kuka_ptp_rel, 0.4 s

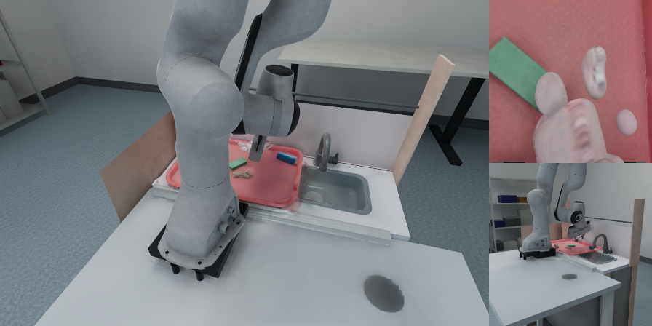R joints -45 18 8 -171 -59 197 -31, 283 -42 74, 18 22 -96, 97 9 21, 44. Camera -404 -233 541, 76 26 -60, 32 -95 0

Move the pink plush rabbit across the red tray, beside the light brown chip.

PTP_REL {A1 -2.85, A2 2.22, A3 -7.06, A4 1.81, A5 -4.99, A6 0.59, A7 5.78}
GRIP(40.6)
